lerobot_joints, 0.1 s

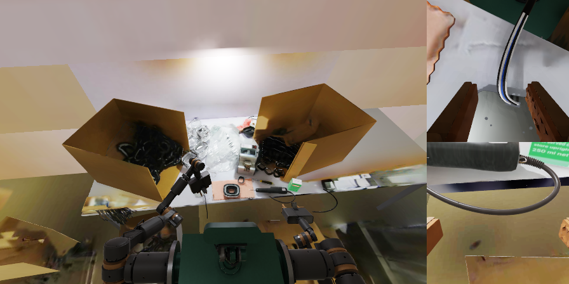R joints 76 -84 70 128 -18 -64 -158, 360 -431 50, 79 0 -61, 0 -100 0, 72. L joints -128 -109 124 -70 -30 115 99, 462 114 40, -29 -19 -94, -52 86 -1, 29. Camera -108 50 1204, 66 -1 -75, -2 -100 -1
{"right_j1.pos": 76.1, "right_j2.pos": -83.9, "right_j3.pos": 70.3, "right_j4.pos": 128.2, "right_j5.pos": -17.6, "right_j6.pos": -64.1, "right_j7.pos": -158.5, "right_grip.pos": 100, "left_j1.pos": -128.4, "left_j2.pos": -109.3, "left_j3.pos": 124.2, "left_j4.pos": -69.8, "left_j5.pos": -29.7, "left_j6.pos": 115.3, "left_j7.pos": 99.3, "left_grip.pos": 40}

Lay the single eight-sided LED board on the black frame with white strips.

{"right_j1.pos": 76.1, "right_j2.pos": -83.9, "right_j3.pos": 70.3, "right_j4.pos": 128.2, "right_j5.pos": -17.6, "right_j6.pos": -64.1, "right_j7.pos": -158.5, "right_grip.pos": 100, "left_j1.pos": -127.8, "left_j2.pos": -109.1, "left_j3.pos": 124.5, "left_j4.pos": -69.0, "left_j5.pos": -29.4, "left_j6.pos": 114.0, "left_j7.pos": 99.9, "left_grip.pos": 34}
